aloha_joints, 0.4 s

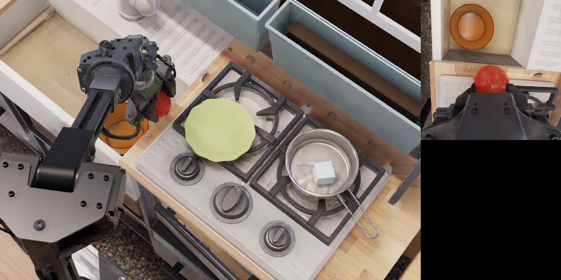R joints 31 8 26 -9 47 -61, 277 145 63, 17 -3 -98, 98 13 16, 37. Camera 10 -164 848, 31 25 -92, 63 -78 0
[0.547, 0.144, 0.451, -0.156, 0.822, -1.070, 0.65]

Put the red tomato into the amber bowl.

[0.251, -0.153, 0.950, -0.599, 0.124, -0.938, 0.30]
